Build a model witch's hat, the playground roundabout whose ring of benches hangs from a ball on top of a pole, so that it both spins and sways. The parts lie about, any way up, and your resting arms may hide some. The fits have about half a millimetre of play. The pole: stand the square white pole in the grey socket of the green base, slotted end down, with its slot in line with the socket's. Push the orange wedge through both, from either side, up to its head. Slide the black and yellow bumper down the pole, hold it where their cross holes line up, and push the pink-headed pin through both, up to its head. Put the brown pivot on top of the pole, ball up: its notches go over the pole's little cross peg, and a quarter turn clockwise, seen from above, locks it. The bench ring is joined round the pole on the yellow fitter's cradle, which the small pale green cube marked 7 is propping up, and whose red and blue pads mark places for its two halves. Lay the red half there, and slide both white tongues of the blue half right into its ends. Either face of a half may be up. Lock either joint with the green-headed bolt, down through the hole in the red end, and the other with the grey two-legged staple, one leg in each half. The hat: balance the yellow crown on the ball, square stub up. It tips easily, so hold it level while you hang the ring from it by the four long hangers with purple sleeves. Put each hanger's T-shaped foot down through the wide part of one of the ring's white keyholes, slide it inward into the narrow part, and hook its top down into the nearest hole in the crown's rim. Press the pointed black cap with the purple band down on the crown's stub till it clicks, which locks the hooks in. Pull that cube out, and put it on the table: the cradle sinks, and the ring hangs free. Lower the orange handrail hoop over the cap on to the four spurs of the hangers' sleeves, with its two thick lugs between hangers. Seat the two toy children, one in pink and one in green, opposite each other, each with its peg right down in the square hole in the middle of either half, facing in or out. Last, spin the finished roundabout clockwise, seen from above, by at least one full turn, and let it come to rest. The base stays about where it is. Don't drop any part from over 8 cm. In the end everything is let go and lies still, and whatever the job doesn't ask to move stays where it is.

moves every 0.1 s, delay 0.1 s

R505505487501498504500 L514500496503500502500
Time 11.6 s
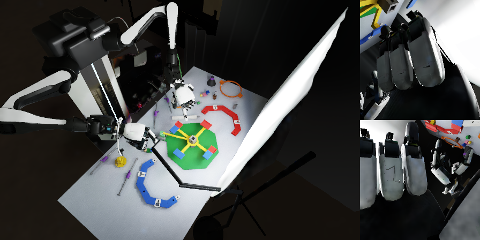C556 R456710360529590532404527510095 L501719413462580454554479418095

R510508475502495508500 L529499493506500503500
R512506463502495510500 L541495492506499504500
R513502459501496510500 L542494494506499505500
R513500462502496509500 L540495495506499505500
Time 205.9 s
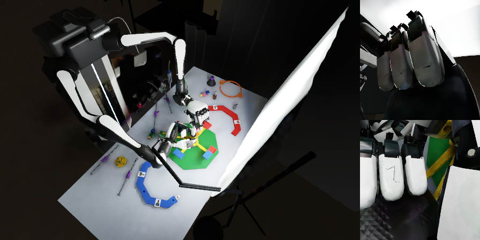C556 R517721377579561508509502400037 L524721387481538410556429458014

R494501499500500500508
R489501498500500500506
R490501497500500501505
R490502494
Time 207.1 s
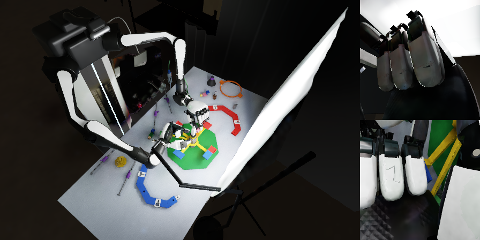C556 R510721376579561508508502400042 L524721387481538410556429458014

hold
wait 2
L499499498500499499490
L499498497499499498490
L497498495
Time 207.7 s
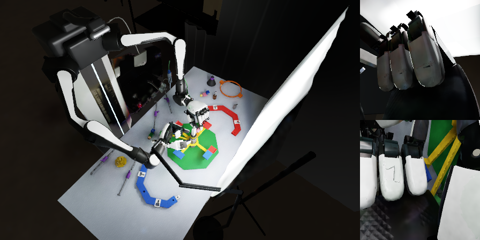C556 R510721376579561508508502400042 L524721387482539409556428458014

L496499495499500498490
L495500495499501499490
L494500495
L496500496
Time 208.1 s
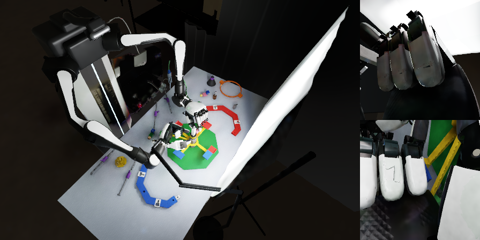C556 R510721376579561508508502400042 L522721385482538409555427459014

L496500496
L497500496
L496500496
L495500495
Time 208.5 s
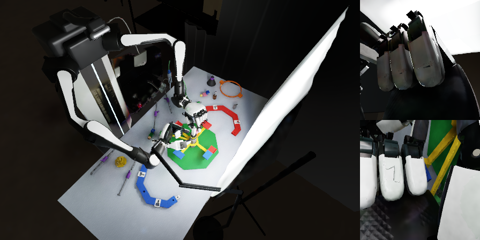C556 R510721376579561508508502400042 L522721384483538409554427459014

L500500500
L500500500500500500490
hold
hold
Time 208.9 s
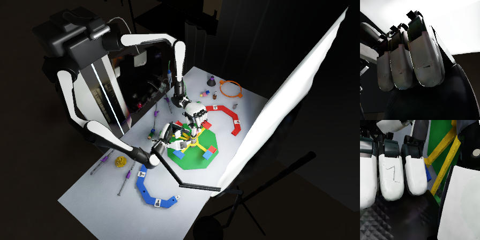C556 R510721376579561508508502400042 L522721384483538409554427459014

L497500498
L496501496
L495501495
L494501494
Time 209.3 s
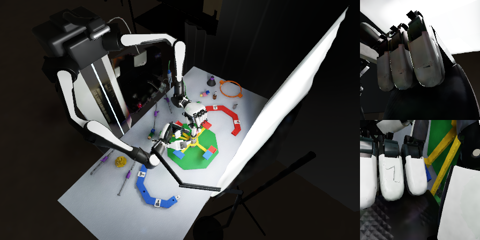C556 R510721376579561508508502400042 L522721384484538409554426459014

L500500500500500500490
hold
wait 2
L499500499500500500523
L499500499500500500523
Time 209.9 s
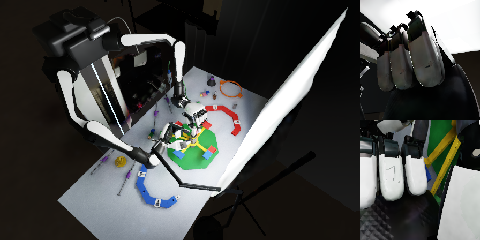C556 R510721376579561508508502400042 L522721384484538409554426460014

L499500499500500500518
L500498500499500500511
L505492514499499499508
L509487527500498499506
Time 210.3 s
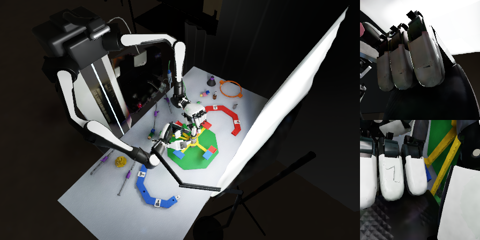C556 R510721376579561508508502400042 L520722384483538409554427459026

L510488526501498499505
L516483530503492503509
L516479534505488508509
L511478537506487510511
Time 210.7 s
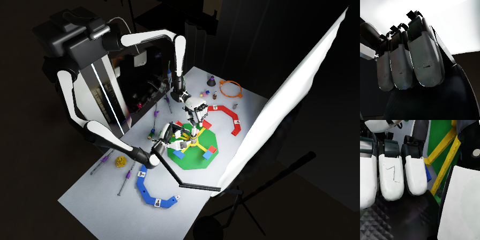C556 R510721376579561508508502400042 L523717393487540409560430461029

L509478538506486510510
L505483526503491507508
L504488527503490507508
L506492534505486509507
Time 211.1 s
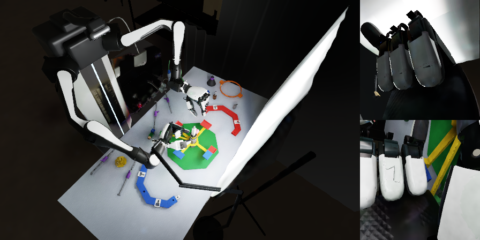C556 R510721376579561508508502400043 L527712405496545411573441467035

L502495524503491506506
L506497524502491504508
L512503531504486505507
L509504525504489505506
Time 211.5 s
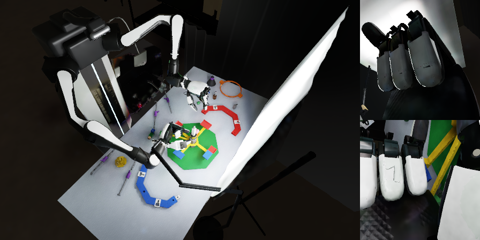C556 R510721376579561508508502400043 L529711415505549413583450476038

L511504523502489504508
L516507528502486505507
L515508525502488505506
L512505526501489505508
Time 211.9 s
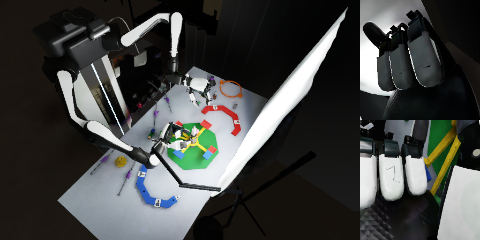C556 R510721376579561508508502400043 L533715424515553417590458489042

L512506532501487507507
L510505528501489506506
L506501528501490505508
L503501534502488507507
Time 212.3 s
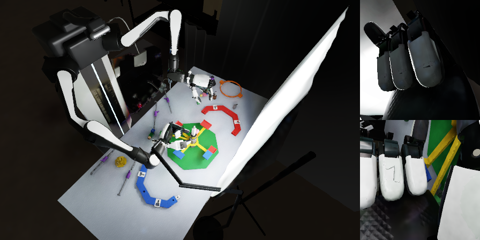C556 R510721376579561508508502400043 L537717434522556420594466503045

L502501533502488506506
L502500533503488505507
L500502536504488505507
L499502533503489505506
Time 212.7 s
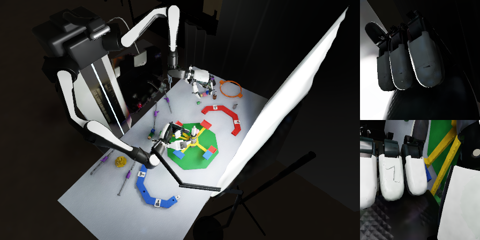C556 R510721376579561508508502400043 L537719446529560426595475517048

L502507532503488504508
L504512533503486504507
L504512528503488503506
L509518521501488502509
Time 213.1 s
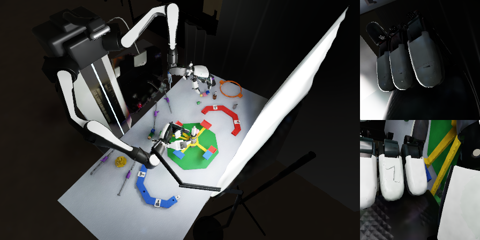C556 R510721376579561508508502400043 L538722459537565434592480533051

L512526517499487502508
L511528516499487503507
L510526509498491502506
L509522504498494501505
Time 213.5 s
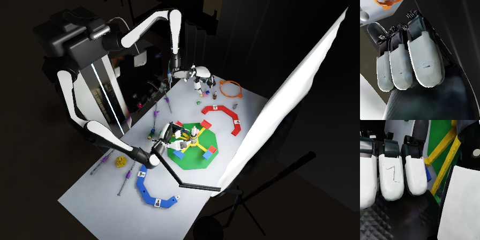C556 R510721376579561508508502400043 L542730465546565440586483548055

L507519502499495501505
L505516502498495500500
L505512501498496500500
L504510502
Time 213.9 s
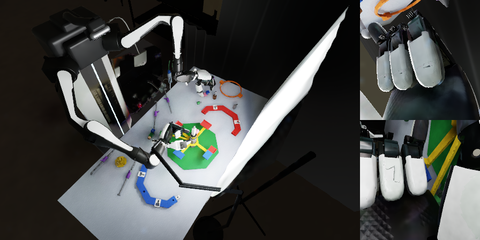C556 R510721376579561508508502400043 L545737466549564441583486554055

L504508502500498500500
L503508503500497500500
L503508502499497500500
L503508502499497500500
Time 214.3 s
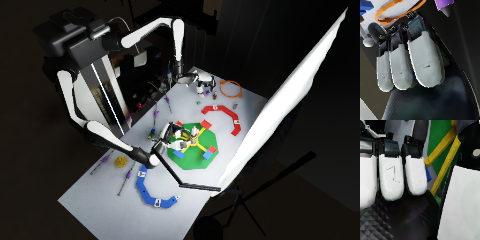C556 R510721376579561508508502400043 L546740466551563442581487557056

L503505502
L502502502
L501500502
L501500502
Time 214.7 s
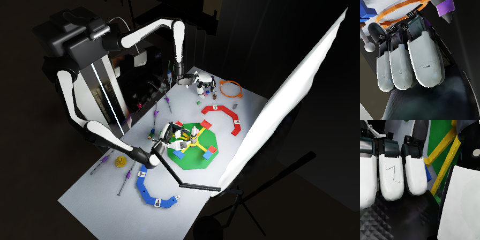C556 R510721376579561508508502400043 L546741466552563442580488558056

L501500502
L501500502
L501499502
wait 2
L515497502500502503490
L527495503499504506490
L525493502498503504494
L526493500498503501488
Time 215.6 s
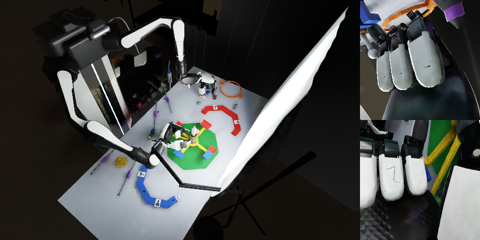C556 R510721376579561508508502400043 L550743466545566440583494556052

L521500495497505502490
L518503492496505503494
L512504494497504503500
L506506497
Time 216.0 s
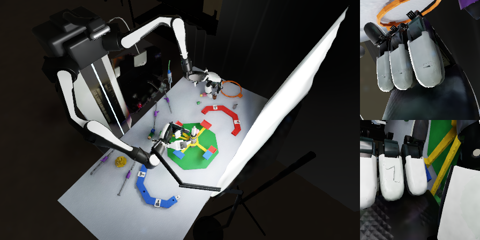C556 R510721376579561508508502400043 L558741465541565435586498552042

L502508499
L500510500
L499510499
L499509499
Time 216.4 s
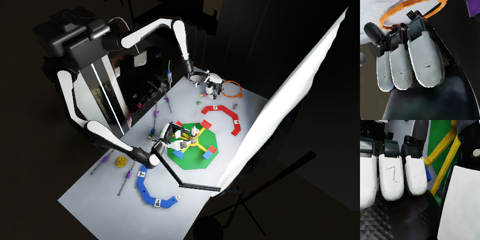C556 R510721376579561508508502400043 L560744464539564434586499551042

L500509499
L500507499
L500504499
hold
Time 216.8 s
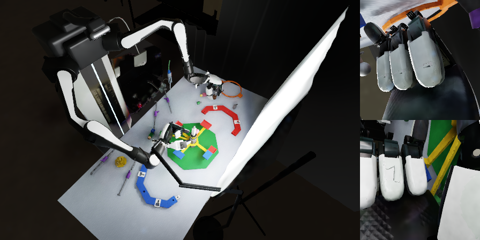C556 R510721376579561508508502400043 L559747464539564434586499551042

L500500500500500499460
L500500500500500499460
L499501500501500500475
L499501499500500500482
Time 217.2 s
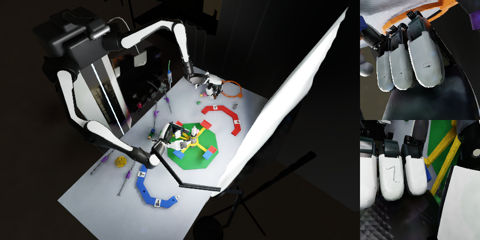C556 R510721376579561508508502400043 L560747464540564434586499551021

L500500499500500500482
L500500500500500500482
hold
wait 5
R500485503496500497515
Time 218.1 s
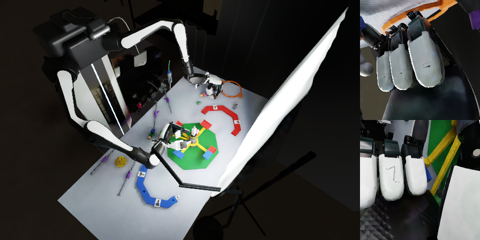C556 R510721376579561508508502400043 L560747464540564435586498551021

R501471505492500495515
R501458507491500492520
R502452505491500491517
R500457504492500492512
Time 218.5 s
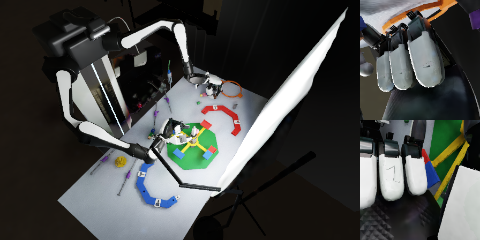C556 R510713379582557502508491401055 L560747464540564435586498551021

R500457504492500492515
R500457506491500492513
R500457506492500492510
R500456507492500492514
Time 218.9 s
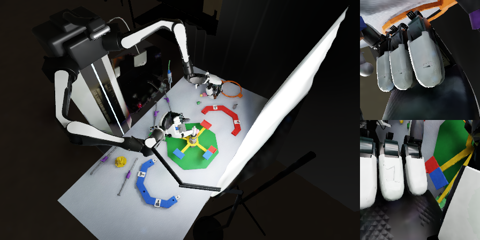C556 R510699381587549496508478403066 L560747464540564435586498551021

R500456507491500492513
R500457507492499491510
R500456508492499491521
R500457508491500492519
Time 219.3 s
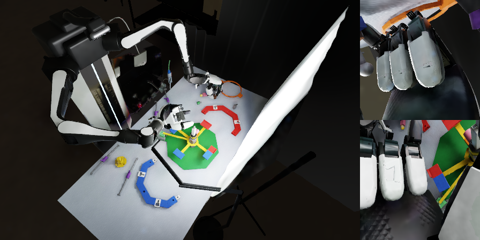C556 R511685384591541491506466406077 L560747464540564435586498551021

R500458508492500492514
R500471506496499494509
R500486502499499497507
R500496500500500499505 L500486497499501500490
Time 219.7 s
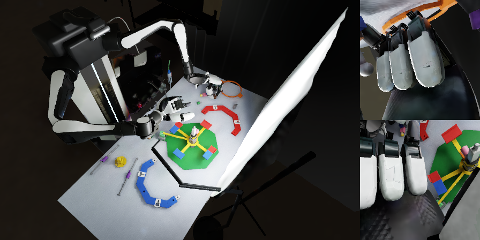C556 R511673387594533488503458410089 L560747464540564435586498551021

R500499499500500500505 L501472494499502500490
L505468483496506500490
L514467476494509498490
L514473477495510499490
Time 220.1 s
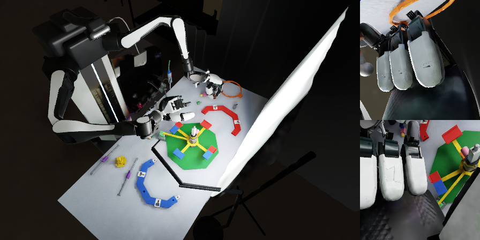C556 R511673387594533488504458410090 L559740459534563430589501545021

L510475477495511499490
L509474475494512499490
L509475478495511499490
L509472479496511498490
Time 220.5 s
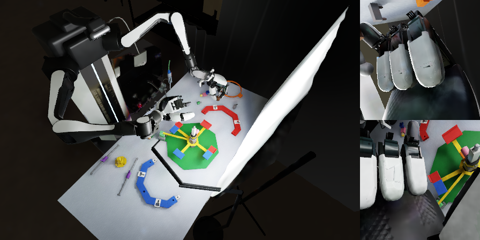C556 R511673387594533488504457410090 L561732449521558421596504529021

L508470478495513498490
L507473482496511498490
L507472484497512498490
L507469480495514498490
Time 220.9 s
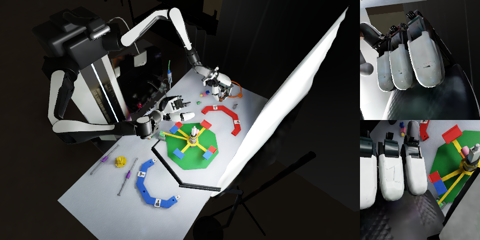C556 R511673387594533489504457410090 L563723440508553416599504512021

L506475486496511498490
L504477486496511499490
L501476479495514500490
L501483485497510500490
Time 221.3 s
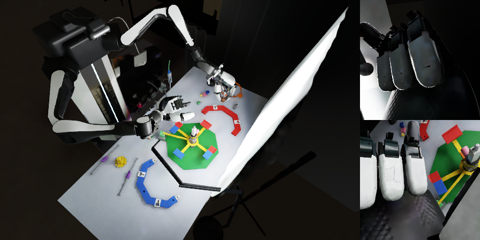C556 R511673387594533489504457410090 L563714432492547412600503493021

L496486485497509502490
L488484478496512504490
L487485478496511503490
L485484480497510502490
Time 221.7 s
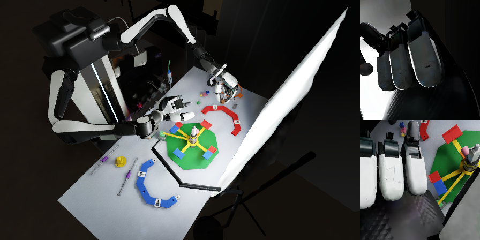C556 R511673387594533489504457410090 L560707424477543413597506477021

L482482479497512501490
L479478476496513501490
L487487485498508500490
L489486483498507499490
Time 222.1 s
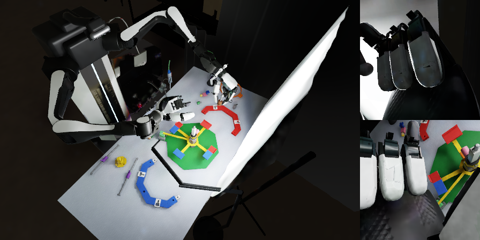C556 R511673387594533488504457410090 L553700416464540416593506463021

L487482478499509497490
L484476472498510497490
L488484480499506498490
L490486479500505497490
